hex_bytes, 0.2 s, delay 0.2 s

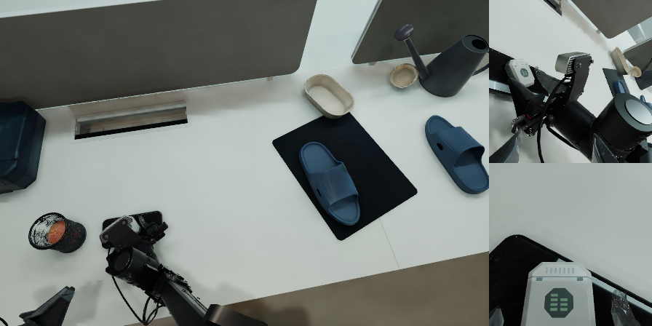R -307 728 134, -57 49 66, 75 0 66, 65. L -356 591 -17, 39 33 86, 66 -76 -1, 49. Camera 761, 0 91 42, 100 0 0

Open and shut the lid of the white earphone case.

87F7FC62080080080040A8008008008008008006EA
